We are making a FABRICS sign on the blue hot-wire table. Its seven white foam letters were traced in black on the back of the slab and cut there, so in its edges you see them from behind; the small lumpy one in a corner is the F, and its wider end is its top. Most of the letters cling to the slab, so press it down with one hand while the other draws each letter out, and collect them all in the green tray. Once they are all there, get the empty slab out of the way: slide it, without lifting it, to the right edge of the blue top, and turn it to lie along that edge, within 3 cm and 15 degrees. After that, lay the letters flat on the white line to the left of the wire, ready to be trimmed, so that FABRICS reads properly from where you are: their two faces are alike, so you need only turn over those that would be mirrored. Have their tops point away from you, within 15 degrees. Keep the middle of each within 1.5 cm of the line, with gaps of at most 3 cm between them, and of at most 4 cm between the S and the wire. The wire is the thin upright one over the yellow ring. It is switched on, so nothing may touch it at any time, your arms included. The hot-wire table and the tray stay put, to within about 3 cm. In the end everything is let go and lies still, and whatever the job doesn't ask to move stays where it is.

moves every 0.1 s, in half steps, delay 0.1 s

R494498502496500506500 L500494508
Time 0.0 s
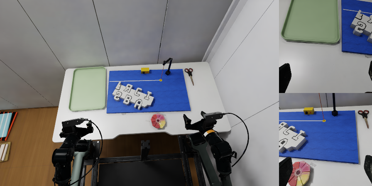C561 R577701328477546586597511520100 L428706320498563578598487513100

R486494505489500509500 L497488516
R475490511479500517488 L498480530498500498500
R467482516473500522488 L500472542496500498500
R461478522469502524484 L505468554494502498492
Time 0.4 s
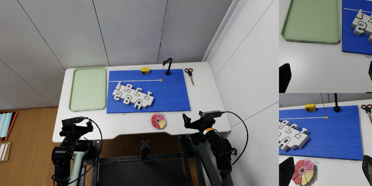C561 R575701330474552581596519518089 L428705323498565576598487513100

R458478528467502524490 L511468559494504498492
R454480533465504524485 L516472565492508500492
R454482537463506524489 L522474569492508500500
R451484543461506522484 L528480572492510502494
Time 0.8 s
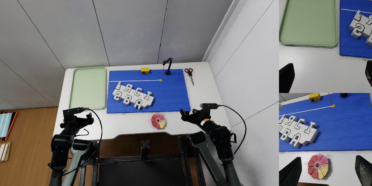C561 R568699335468565570593535510069 L429701332501570571599488510090

R449488545461506522489 L534484574492510502500
R449496547459510520485 L542492575492510502494
R449500551461512518490 L546496577492510504500
R449504557461514516485 L552502575494510504494
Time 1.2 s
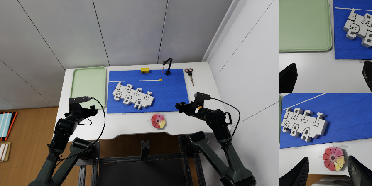C561 R560699341463576553589545496050 L435701343504575566599490505083

R446508559463514518489 L558506574494512504500
R461502542475510513495 L543502553498508502500
R461506542477510513490 L545506549498510502500
R457512546473512512490 L553512551496510502500
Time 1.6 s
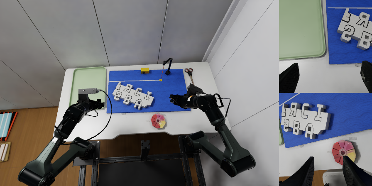C561 R553701348461583540585549481035 L442703351506578562600493500079

R464512540477510511494 L547510545496510502500
R461516542475512511489 L553516545496510502492
R457522546473512510490 L561522546496512504492
R461518542477512509495 L556520541496510502500
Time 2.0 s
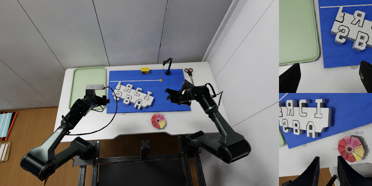C561 R547705355460587528581548467020 L450706358508581558600495494072

R459526542475512509490 L560524540498510502500
R457530542473514508490 L566530538496512502500
R460530540476512507495 L564528534498512502500
R458534540474514506490 L568532532498512502492
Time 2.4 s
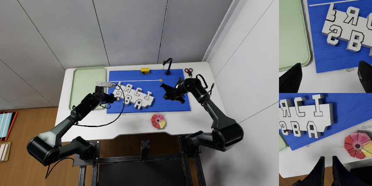C561 R542711360458590516577544454010 L459712363509584553599497488072

R458540540474514506490 L572536530496512502492
R460540536474514506500 L569536526496512502500
R460544534474516504500 L571542522496512502500
R458548534474516504500 L573546518496514502500
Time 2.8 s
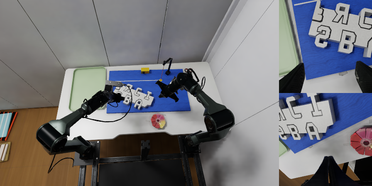C561 R536719365458590505572537442000 L469719367510586550598499482065

R460548534474516502500 L573546516496514502500
R460552532474516502500 L573550512496514504500
R460556528474516502500 L574552508496514504500
R460560526474516502500 L574556504496514502500
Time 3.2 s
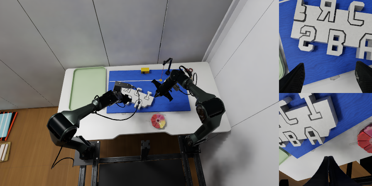C561 R530728370457590494567527431000 L479728368511588545597501475065

R461562524474518500500 L574558500496514502500
R463562522474520500500 L574558496496514500500
R465558520474518500500 L570556496496512500500
R469550516476518501500 L564550496498512500500
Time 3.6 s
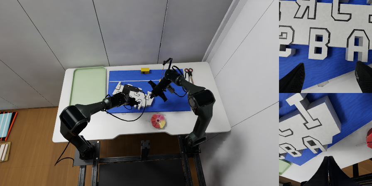C561 R525739373457589484560515421000 L489738368512590541595502467065

R471542512480516501500 L554540495500510498500
R476532507484514501500 L546532495500508498500
R480526507486512501500 L540524496500506498500
R482520507490510501500 L534520498
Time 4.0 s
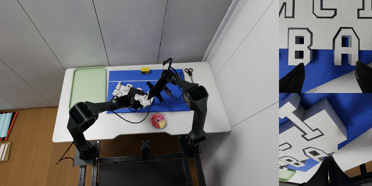C561 R522746374456587478553506416000 L496745367513591540593502463065

R484516507492508502500 L530516498500504496500
R486512505494508502500 L526514498
R488512505494508502500 L524512497
R488512505494508502500 L524512497500504496500
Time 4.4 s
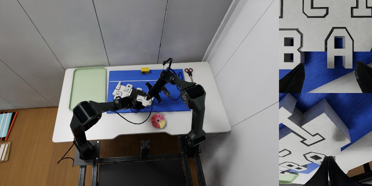C561 R520749374455586476550502413000 L499747366514591539593501462065

R488512507494508502500 L524512497
R488508507494506502500 L522508499
R492504506 L518504499
R494500504 L514502501
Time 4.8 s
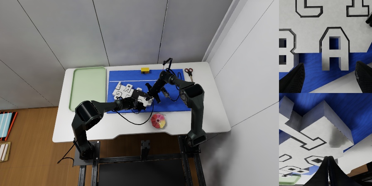C561 R519750375454585475547500412000 L500749366515591539592501461065

R494498504 L512500501
R496498502 L512500501
R496498502 L512500501
L508500500
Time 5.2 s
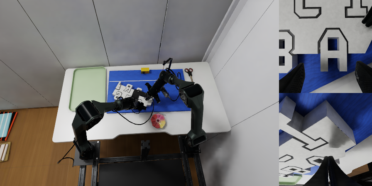C561 R519750375454585475547500412000 L501749366516591539592500461065

L506500500
L502500500
hold
hold
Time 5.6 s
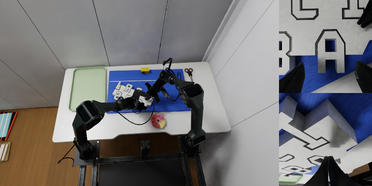C561 R519750375453585475546500411000 L502749366517591539592500461065

hold
hold
hold
R496512500 L500516498500502500500
R494522498 L500530498
